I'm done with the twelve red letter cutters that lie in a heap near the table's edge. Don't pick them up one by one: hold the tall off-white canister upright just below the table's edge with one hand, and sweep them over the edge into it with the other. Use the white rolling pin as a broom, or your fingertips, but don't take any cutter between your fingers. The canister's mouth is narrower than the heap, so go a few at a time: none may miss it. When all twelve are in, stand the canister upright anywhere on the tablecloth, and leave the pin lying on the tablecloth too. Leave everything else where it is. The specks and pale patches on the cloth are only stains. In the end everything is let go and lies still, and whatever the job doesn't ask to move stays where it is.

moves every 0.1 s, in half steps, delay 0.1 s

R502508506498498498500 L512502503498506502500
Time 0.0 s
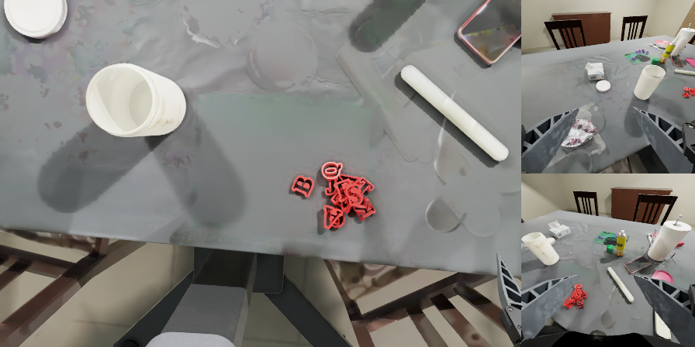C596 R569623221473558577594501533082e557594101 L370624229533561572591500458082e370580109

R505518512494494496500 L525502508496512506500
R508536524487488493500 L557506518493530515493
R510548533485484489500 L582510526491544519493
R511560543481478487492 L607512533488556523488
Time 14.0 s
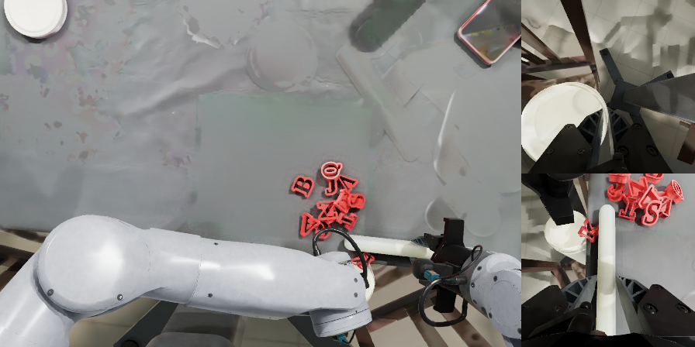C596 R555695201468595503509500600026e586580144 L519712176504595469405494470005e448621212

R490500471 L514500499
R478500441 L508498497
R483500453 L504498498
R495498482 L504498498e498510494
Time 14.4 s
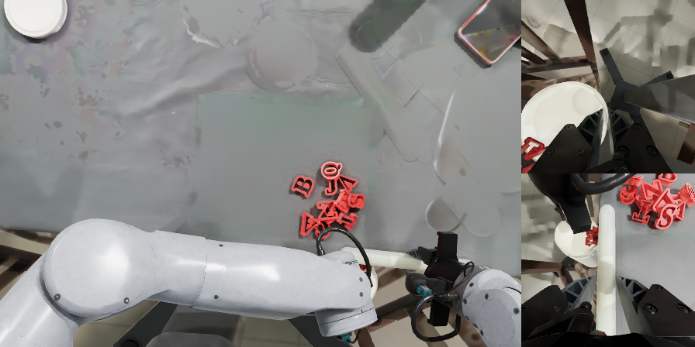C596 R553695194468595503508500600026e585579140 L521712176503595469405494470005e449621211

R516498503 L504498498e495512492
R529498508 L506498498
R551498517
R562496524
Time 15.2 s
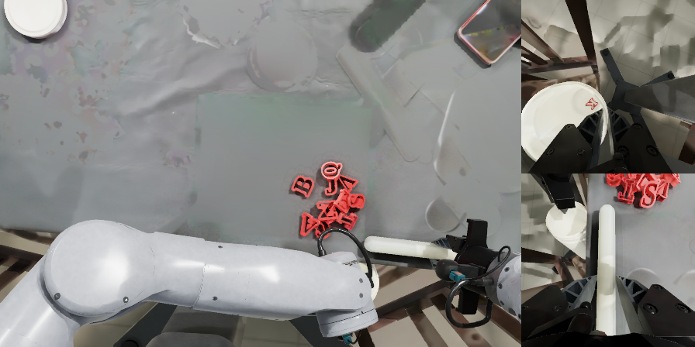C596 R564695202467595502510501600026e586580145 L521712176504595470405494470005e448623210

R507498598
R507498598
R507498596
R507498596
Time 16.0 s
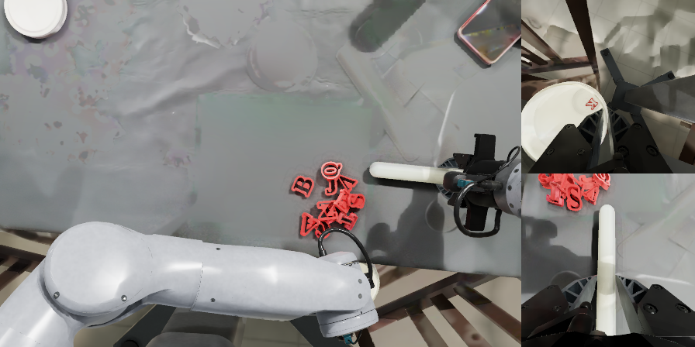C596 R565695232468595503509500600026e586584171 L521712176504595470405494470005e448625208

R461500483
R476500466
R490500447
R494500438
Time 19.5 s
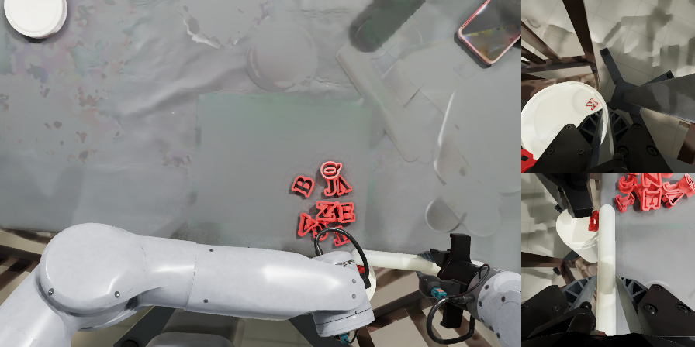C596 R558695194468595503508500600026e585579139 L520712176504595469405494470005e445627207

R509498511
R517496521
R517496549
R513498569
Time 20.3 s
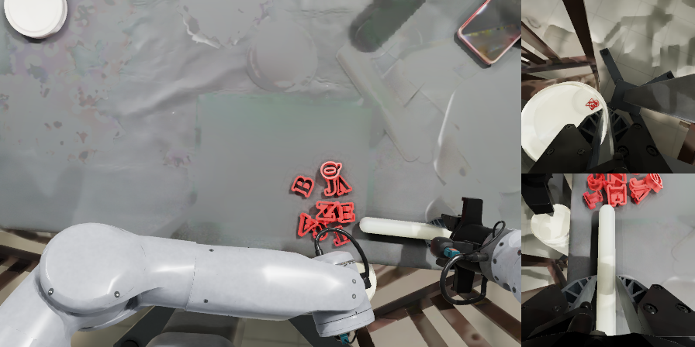C596 R562695211467594502510501600026e587581152 L520712176504595469405494470005e445627207

R506500592
R504498586
R482498561
R463500539
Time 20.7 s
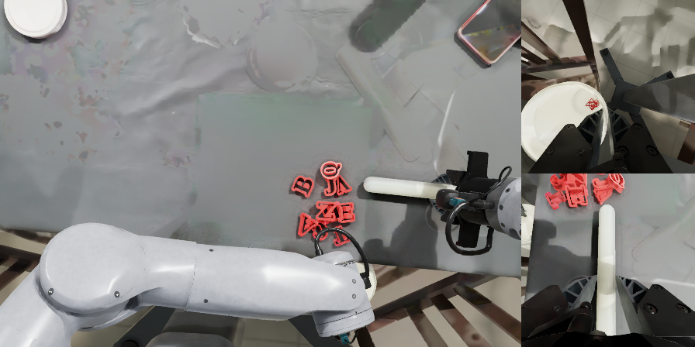C596 R562695227468595502510501600026e586583167 L520712176504595469405494470005e445627207

R451500523
R447500518
R458498507
R472498498 Le498508494
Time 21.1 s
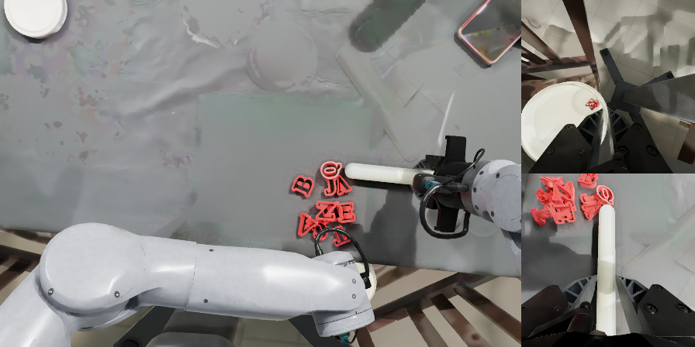C596 R554695231468595503509500600026e586584171 L520712176504595469405494470005e445627207

R487498483 Le498508494
R494500472
R499500480
R501500492
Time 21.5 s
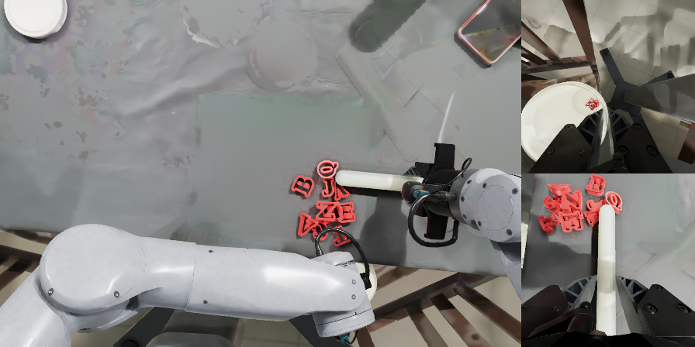C596 R551695228468595503509500600026e586583170 L520712176504595469405494470005e445628207

hold
hold
hold
L494502494
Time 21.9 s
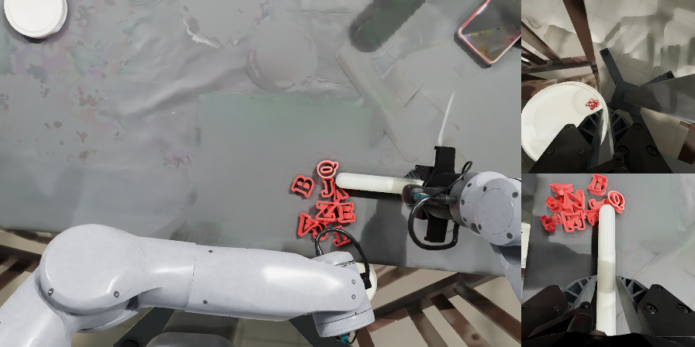C596 R551695227468595503509500600026e586583169 L520712176504595469405494470005e445628207

L485502491
L473500492
L468500494
L474502506
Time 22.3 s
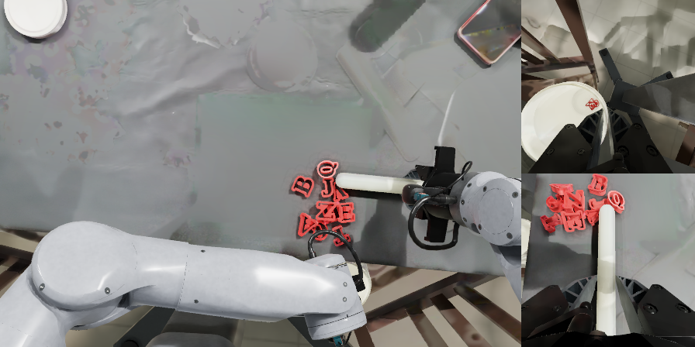C596 R551695227468595503509500600026e586583169 L517712175504595469405494470005e442629207

L483502511
R502500498 L492500507
R506500494
R502500466
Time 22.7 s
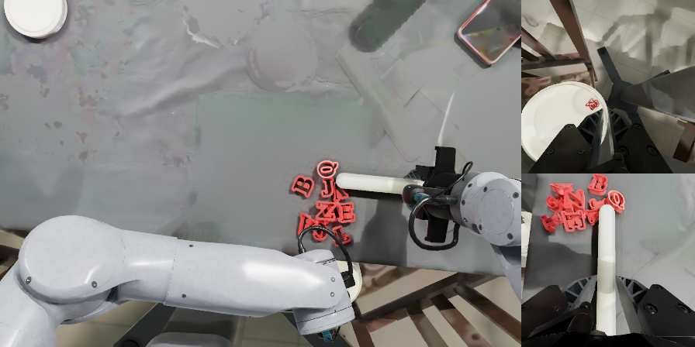C596 R552695227468595503509500600026e586583168 L514712177504595469405494470005e439629209

R496500438
R494500438
R497500450
R498500472
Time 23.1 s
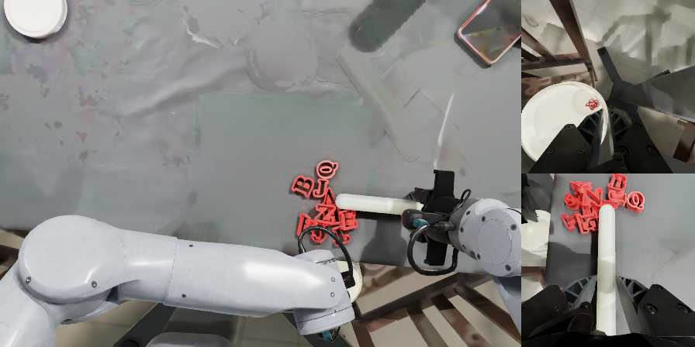C596 R551695218468595503508500600026e587582161 L514712177504595469405494470005e439629209

R499502488
hold
hold
hold
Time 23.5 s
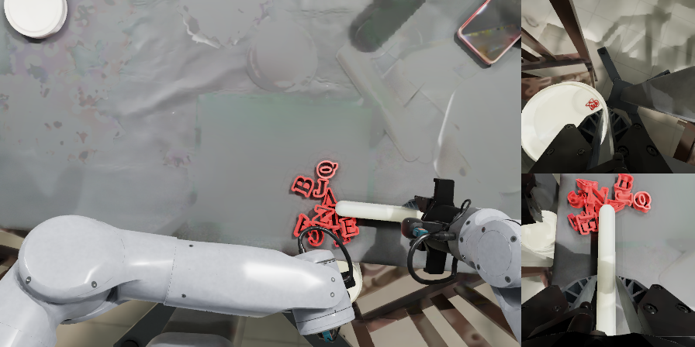C596 R551695215468595503509500600026e587582158 L514712177504595469405494470005e439629209

L498500500
L494500500
R497500488 L494500502
R496500476
R497500462
R499500454
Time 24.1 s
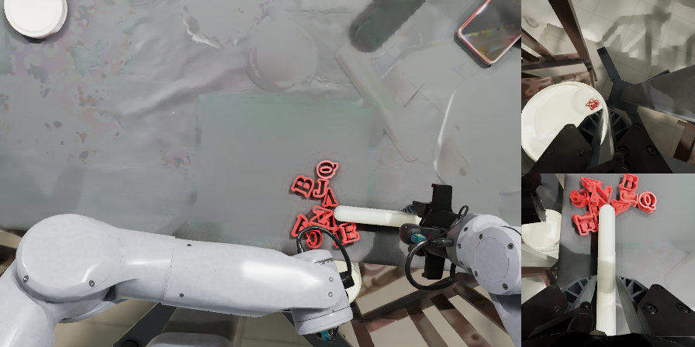C596 R550695212468595503508500600026e587582156 L513712177504595469405494470005e438629209

R497500458
R498500466
R499500482
R500500494
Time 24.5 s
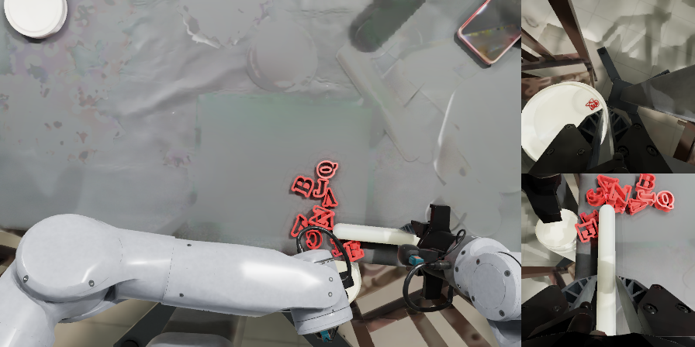C596 R550695205468595503509500600026e587581150 L513712177504595469405494470005e438629209

hold
hold
L506500500
L512500499
L516500499
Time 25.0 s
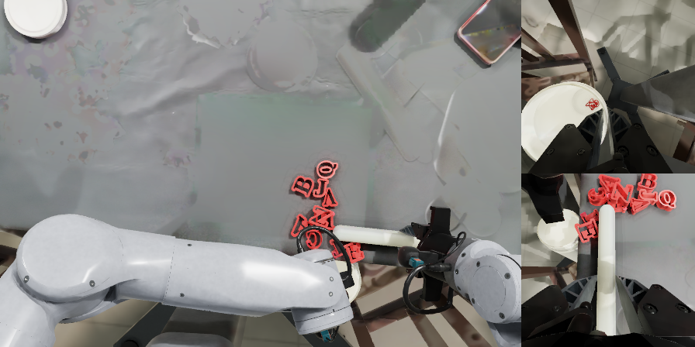C596 R550695205468595503509500600026e587581149 L514712177504595469405494470005e439629209

L518500499
R499498488 L512500499
R498498478 L506500500
R498500472
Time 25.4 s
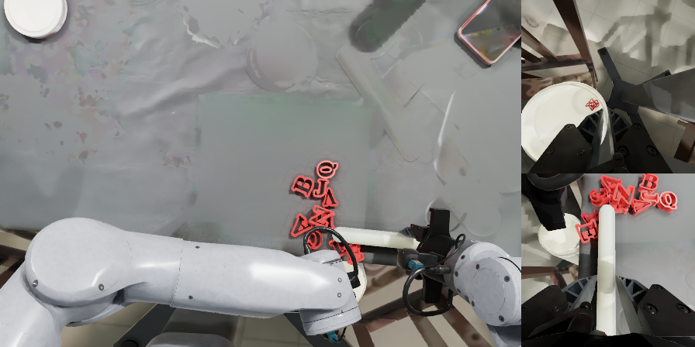C596 R550695204468595503509500600026e586581148 L516712177504595469405494470005e441629208

R498502470
R499500480
R499500492
hold
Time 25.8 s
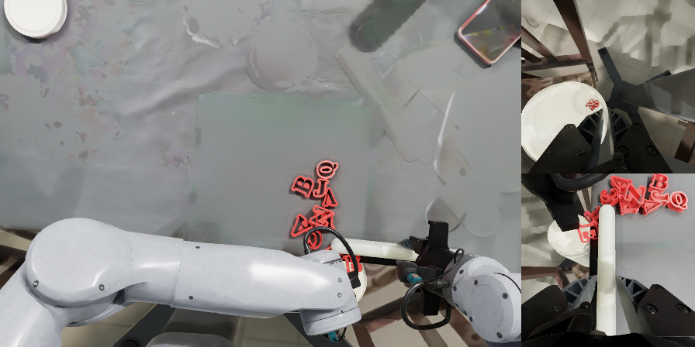C596 R550695200468595503509500600026e586580144 L516712177504595469405494470005e441629208

hold
hold
hold
hold
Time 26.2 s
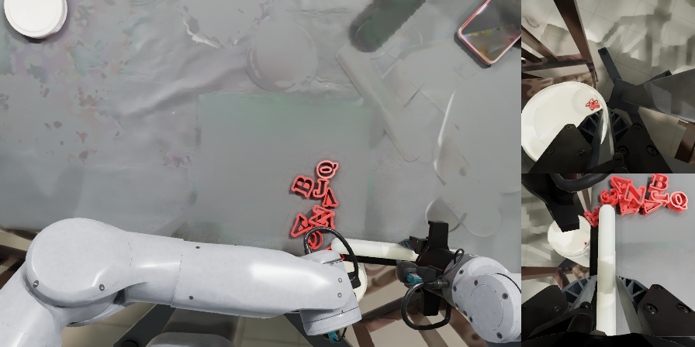C596 R550695200468595503509500600026e586580144 L516712177504595469405494470005e441629208

hold
hold
hold
L490500495
L477500490
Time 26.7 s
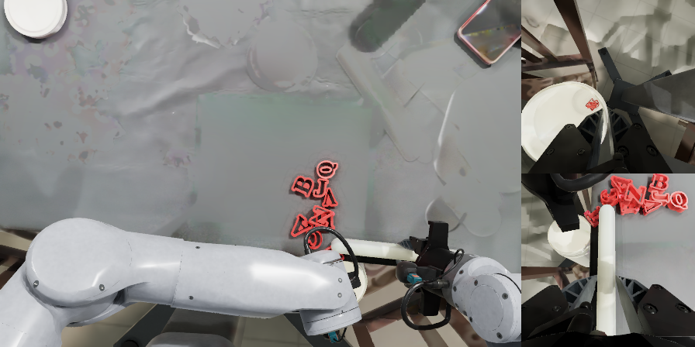C596 R550695200468595503509500600026e586580144 L516712177504595469405495470005e440629208

L470502498
L469502510
R498500474 L481502509
R495500450 L490500503
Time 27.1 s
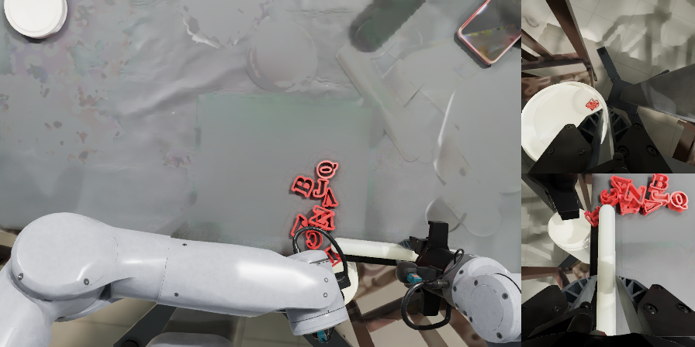C596 R550695199468595503509500600026e586580144 L512712177504595469405495470005e436629210

R495500460 L496500500
R499500486
R511498509
R521498521
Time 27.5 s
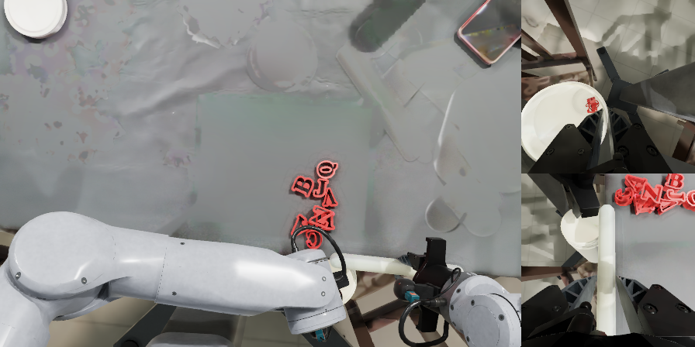C596 R549695193468595502509501600026e585579140 L511712177504595469405495470005e436629210

R523498549
R519498567
R514496585
R510498594
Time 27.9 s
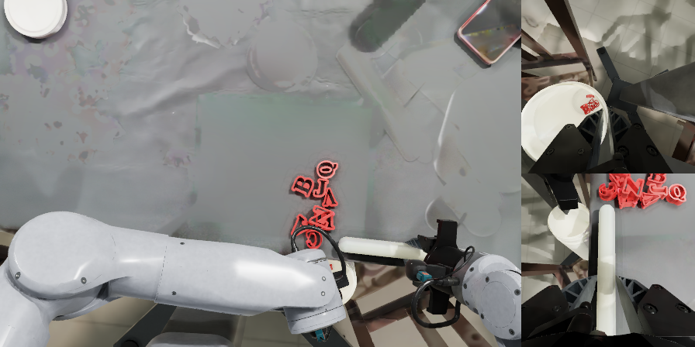C596 R553695202467595502509501600026e586580146 L511712177504595469405495470005e436629210

R509498598
R506498594
R497498572
R486500553
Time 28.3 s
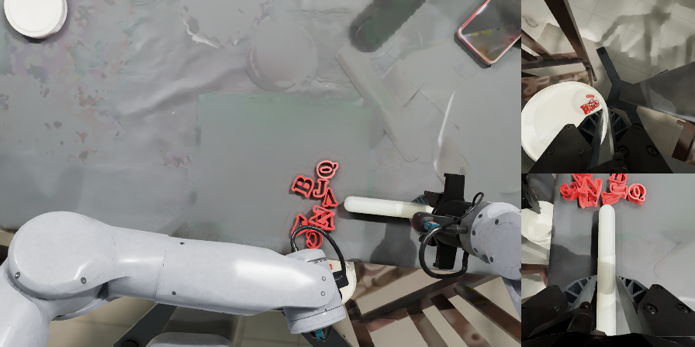C596 R555695219468595502509501600026e587582160 L511712177504595469405494470005e436629210

R472500534
R462500529 Le502492506
R464498527 Le505492508
R470498528
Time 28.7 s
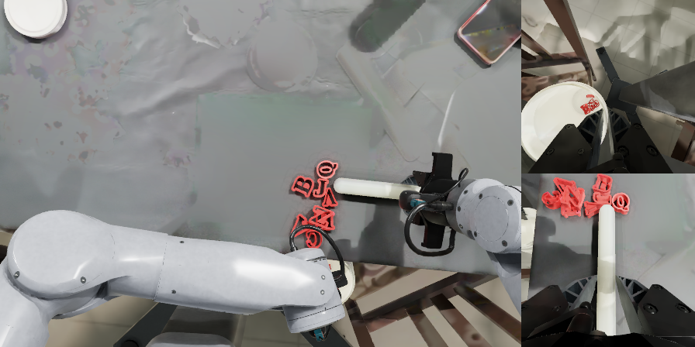C596 R549695226468595502509501600026e586583168 L510712177504595469405494470005e436628211

R483498519
R495498508
hold
hold
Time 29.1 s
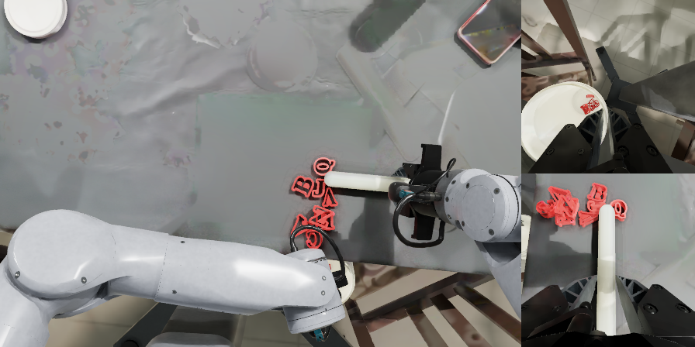C596 R546695228468595502509500600026e586584171 L511712177504595469405494470005e436628211

hold
hold
L490500495
L479500491
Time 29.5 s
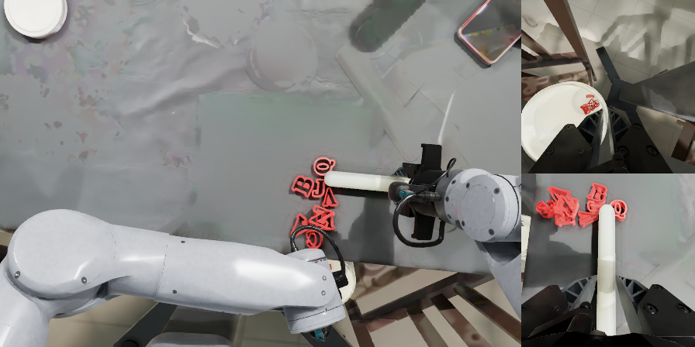C596 R546695228468595502509500600026e586584171 L511712177504595469405494470005e436628211

L463502493
L456502499
L463502509
L475502514
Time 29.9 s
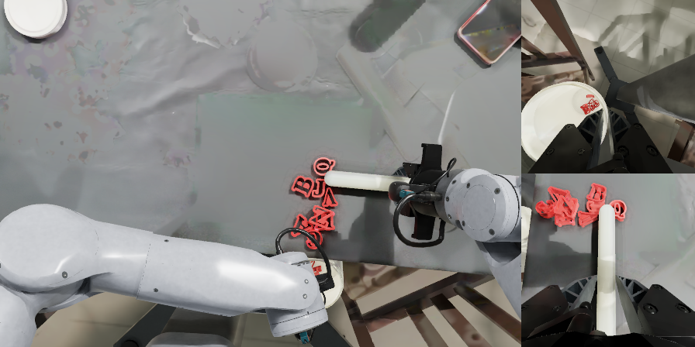C596 R546695228468595503509500600026e586584171 L504712176504595469405495470005e431628213

R499500484 L489500509
R498500466 L496500502
R496502442
R493502426
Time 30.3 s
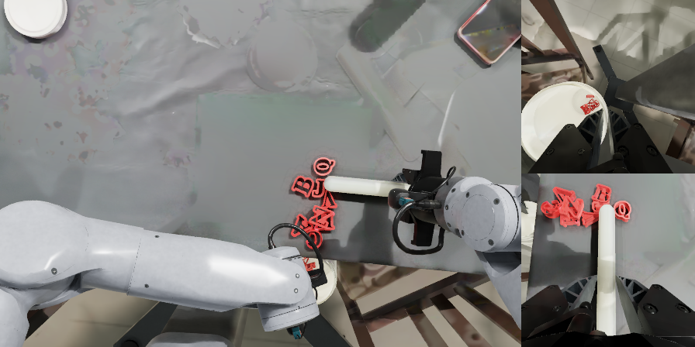C596 R546695225468595503509499600026e586583167 L502712178504595470405494470005e428628213

R493502432
R494502446
R498502470
R499502486
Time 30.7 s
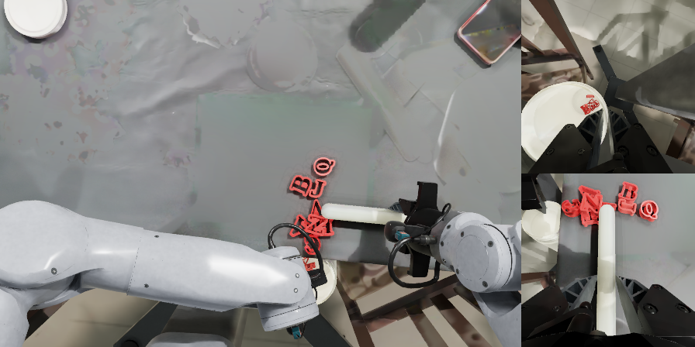C596 R545695214468595503509500600026e587582158 L502712178504595469405494470005e428628213

R500500496
hold
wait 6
L496500500
L494500500
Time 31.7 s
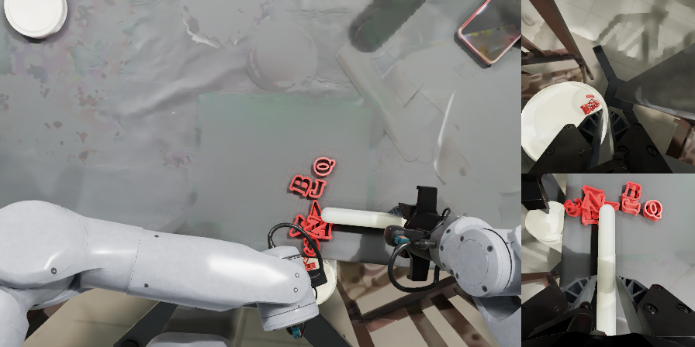C596 R545695213468595503509500600026e587582157 L502712178504595469405494470005e428628214

R499502492 L496500500
R499502484
R497500452
R493500424
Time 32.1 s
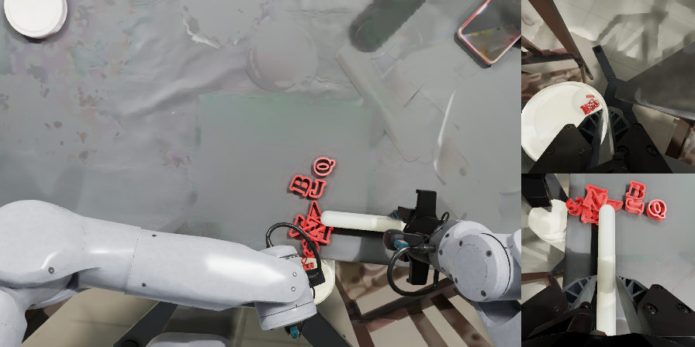C596 R545695210468595503508500600026e587582155 L501712178504595469405494470005e427628214

R494500442
R499500480
hold
hold
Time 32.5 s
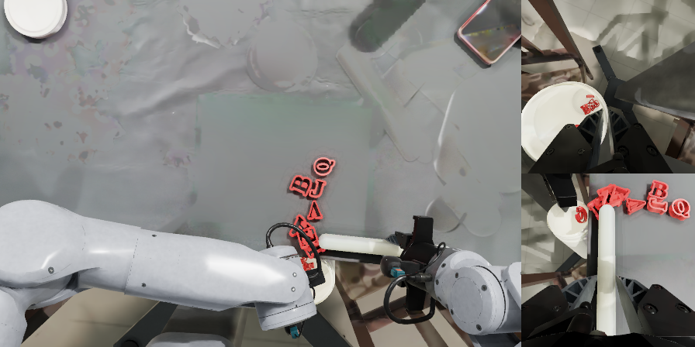C596 R544695201468595502509500600026e586581148 L501712178504595469405494470005e427628214

hold
hold
hold
hold
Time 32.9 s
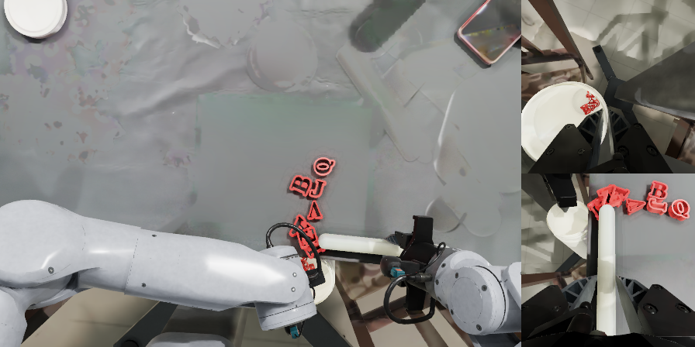C596 R544695201468595503509500600026e586581148 L501712178504595469405494470005e427628214

hold
R501500514 L498500500
R500500524 L494500500
R492498531 L496500500
R484498529
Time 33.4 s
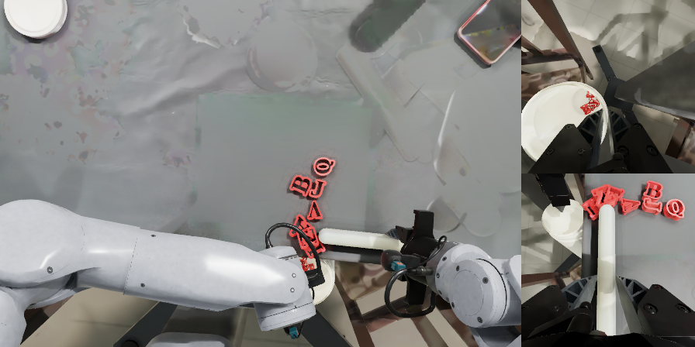C596 R544695204468595503509500600026e587581150 L501712178504595469405494470005e427628214

R486498501
R492500474
R494500438
R492500414
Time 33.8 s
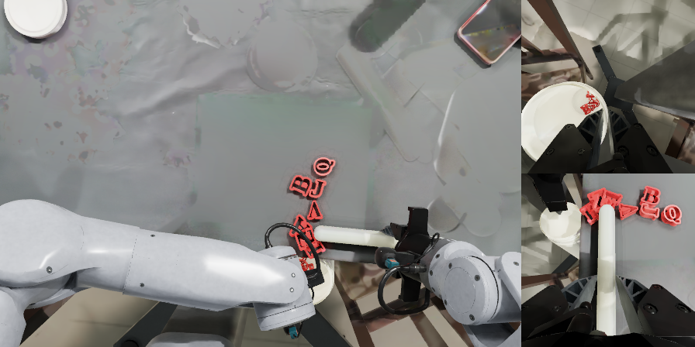C596 R542695203468595503508499600026e587581150 L501712178504595469405494470005e427628214

R492500440
R496500476
R514500501
R530498506
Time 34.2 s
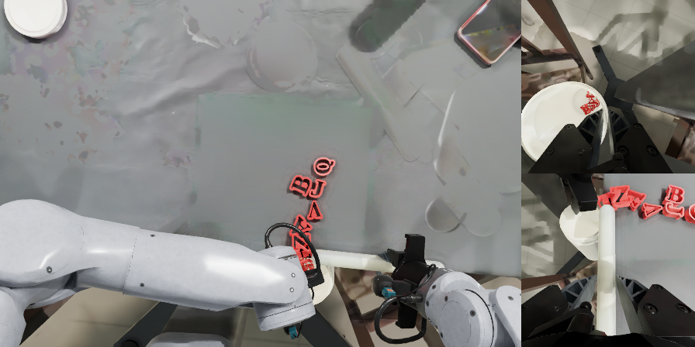C596 R541695194468595503509500600026e586579143 L501712178504595469405494470005e427628214

R544498525
R547498541
R531498568
R516498587
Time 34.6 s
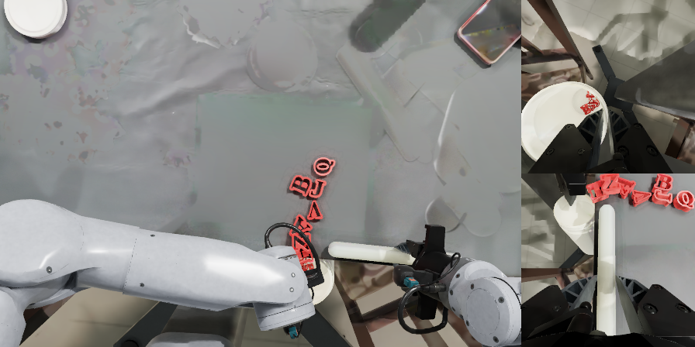C596 R549695200467595502509501600026e586580146 L501712178504595469405494470005e427628214

R507498600
R507500600
R507500598
R507500598
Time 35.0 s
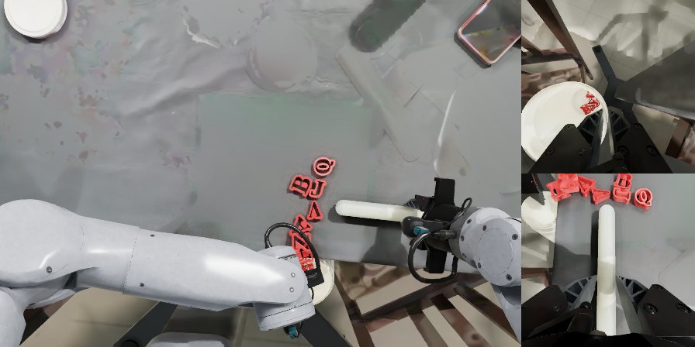C596 R551695218467595503510501600026e587582160 L501712178504595469405494470005e427628214

R507500598
R505498600
R498498582
R490500565
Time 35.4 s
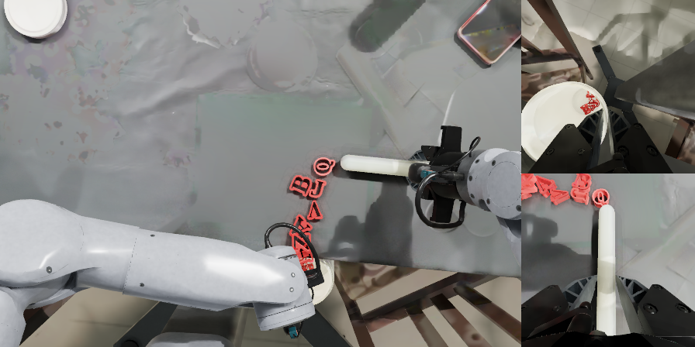C596 R553695237468595503510500600026e585584176 L501712178504595469405494470005e427628214

R464502533
R441500512
R441500490
R455502481
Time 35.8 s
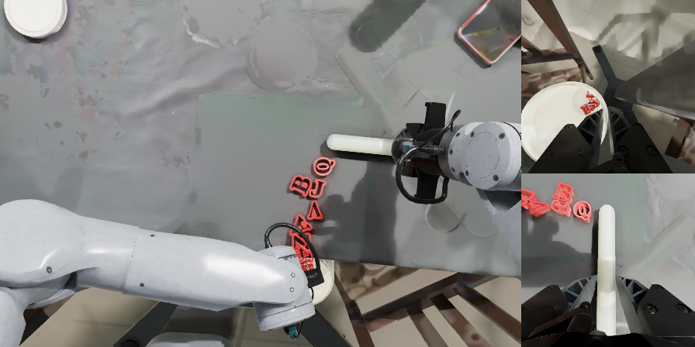C596 R546695243468595503509500600026e582585183 L501712178504595469405494470005e427628214

R475502462
R490502445
R498502446
R499500454
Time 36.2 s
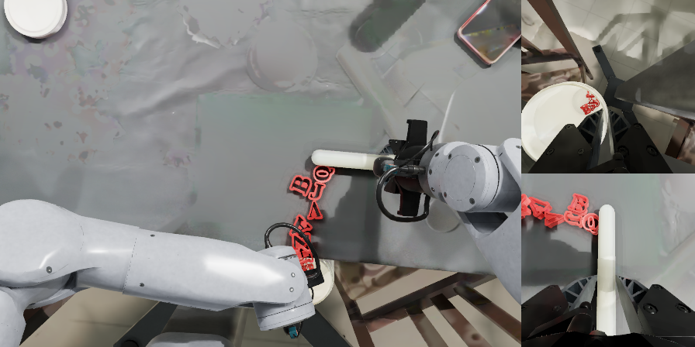C596 R541695236468595503508500600026e584585179 L501712178504595469405494470005e427628214

R498500474
R499500488
hold
hold
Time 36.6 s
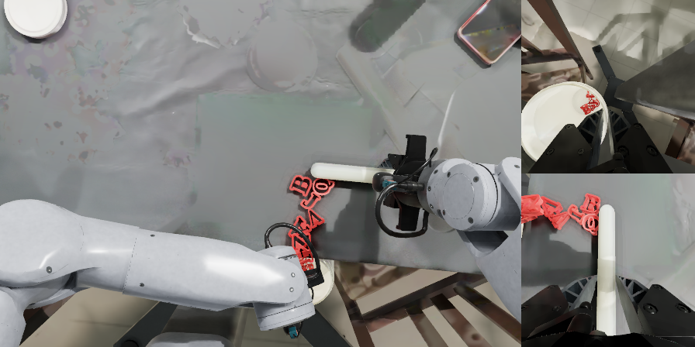C596 R541695232468595503509500600026e585584175 L501712178504595469405494470005e427628214

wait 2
R516500499 L490500495
R532500498 L481500489
R556500496 L478500498
R570498495 L482498507
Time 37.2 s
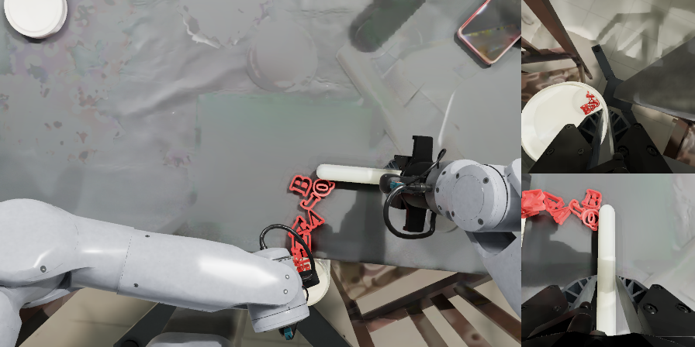C596 R544695231467594503508500600026e585584173 L499712177504595469405494470005e425628214

R552500476 L491498509
R525500456 L498498502
R501500434
R493500424
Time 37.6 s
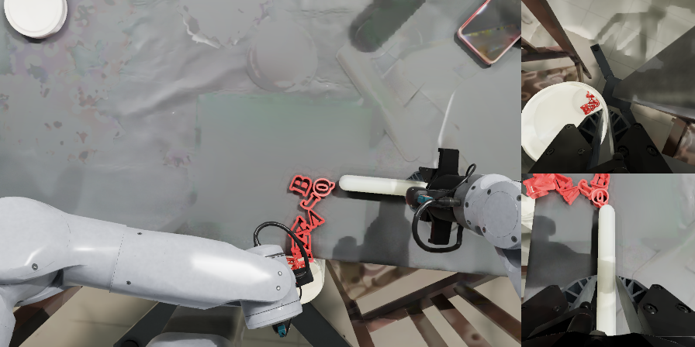C596 R552695225468595503508500600026e586583167 L497712178504595469405494470005e423627215

R474502446
R460502471
R454500499
R455502513
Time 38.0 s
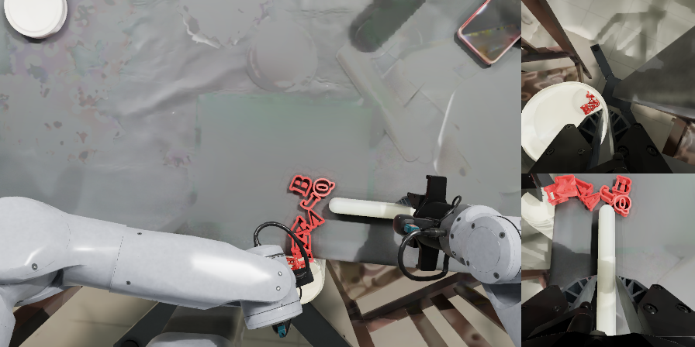C596 R547695217468595503509500600026e587583160 L497712178504595469405494470005e423627215

R463500523
R472500524
R483500479
R487500433
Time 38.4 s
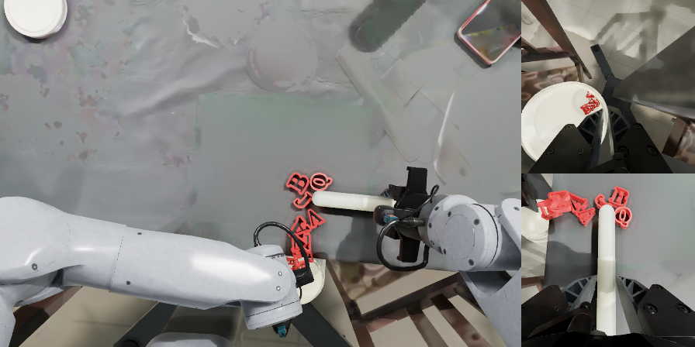C596 R541695219468595503509500600026e587583164 L497712178504595469405494470005e423627215

R494500438
R498500476
hold
hold
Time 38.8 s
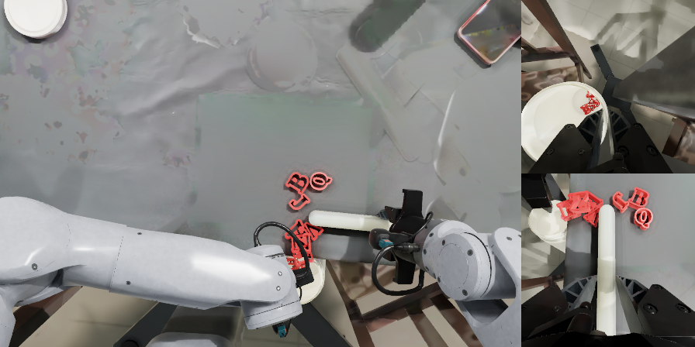C596 R540695211468595503509500600026e587582158 L497712178504595469405494470005e423627215

hold
L496500500
L492500501
R498500464 L494500502
R493500426
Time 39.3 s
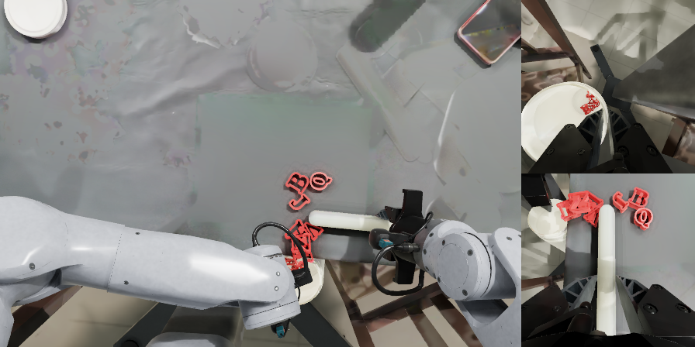C596 R540695211468595503508500600026e587582157 L496712178504595469405494470005e422627215

R494500438
R498500476
hold
hold
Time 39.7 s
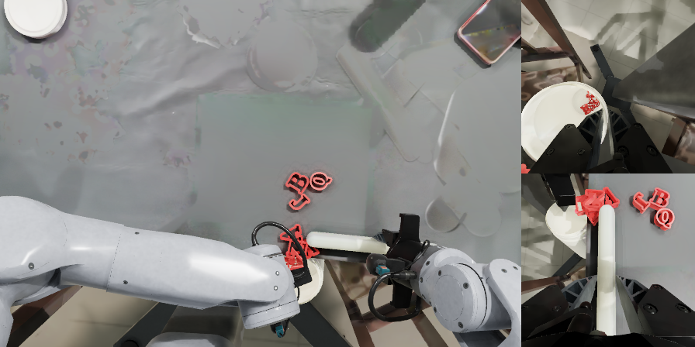C596 R539695202468595503509500600026e587581150 L496712178504595469405494470005e422627215

hold
R499500484 L500500500
R498500470 L502500500
R496500476
R499500490
